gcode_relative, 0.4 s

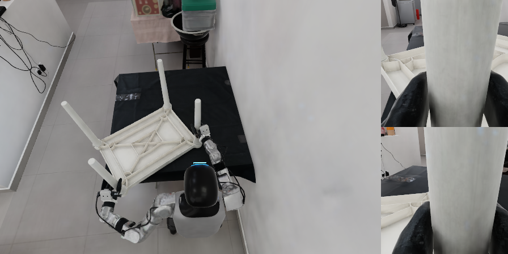R 447 -20 208, 91 41 -1, 41 -91 1, 36. L 161 413 158, 100 -9 -1, -9 -100 2, 38. Camera -186 40 1159, 55 -2 -84, -5 -100 -1

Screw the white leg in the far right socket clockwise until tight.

T1 G91 G1 X0.7 Y-0.2 Z-0.2 A0.0 B-0.3 C-0.3 S0.2
T2 G91 G1 X-1.1 Y1.2 Z1.3 A0.7 B-0.1 C0.1 S0.0
